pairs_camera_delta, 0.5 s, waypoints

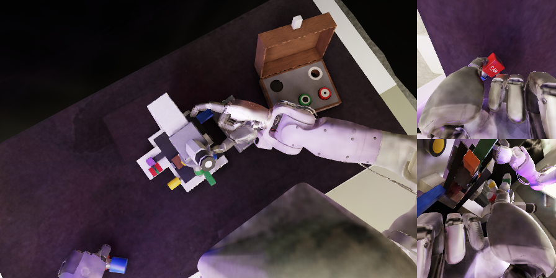R -7 -14 816, -85 50 16, 46 85 -25, 88, tips -68 -43 199, -68 -145 199, -28 -76 100, -9 -79 93, 10 -87 83. L -289 321 853, -26 17 95, 13 -97 21, 34, tips -51 75 197, -50 119 198, -23 75 103, -3 77 97, 16 85 87. Camera 952, 0 -20 -98

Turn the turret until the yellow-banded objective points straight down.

R: position x=+5 y=+10 z=-8 rotation rx=+0.1 ry=-0.1 rz=+0.1 grip=+1 thumb thumb_x=+0 thumb_y=-1 thumb_z=+0 index index_x=+1 index_y=+1 index_z=+0 middle middle_x=+0 middle_y=+0 middle_z=+0 | L: position x=+0 y=+1 z=+0 rotation rx=+0.0 ry=+0.0 rz=+0.0 grip=-14 thumb thumb_x=+0 thumb_y=+0 thumb_z=+0 index index_x=+0 index_y=+0 index_z=+0
